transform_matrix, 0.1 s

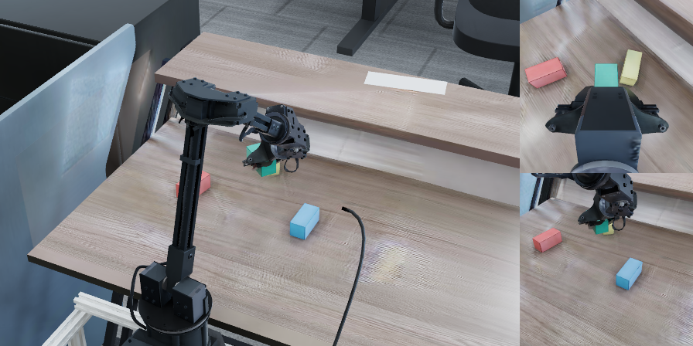R 380 57 77, 43 56 -71, 80 -59 2, 29. Camera -684 -483 901, 72 37 -58, 46 -89 0
matrix: 0.411 0.804 0.429 0.380 0.576 -0.594 0.562 0.057 0.707 0.016 -0.707 0.077; gripper: 0.029

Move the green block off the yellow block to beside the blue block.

matrix: 0.418 0.801 0.428 0.345 0.566 -0.599 0.567 0.043 0.710 0.005 -0.704 0.079; gripper: 0.017
